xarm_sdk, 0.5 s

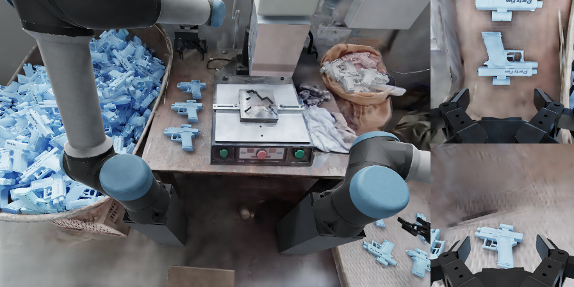R 87 -826 202, 77 6 -63, 6 -100 -2, 85. L 631 237 648, -2 1 -100, -1 100 1, 85. Camera -210 71 1169, 57 4 -82, 7 -100 0
right.set_servo_cartesian([87.3, -825.9, 201.6, -178.3, -50.7, 1.9])
right.set_gripper_position(848)
left.set_servo_cartesian([630.5, 237.4, 648.4, 179.3, -1.3, -179.5])
left.set_gripper_position(848)

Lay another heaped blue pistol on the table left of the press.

right.set_servo_cartesian([87.2, -825.9, 201.7, -178.4, -50.6, 1.9])
right.set_gripper_position(850)
left.set_servo_cartesian([626.6, 236.8, 680.6, 179.6, -0.7, -179.5])
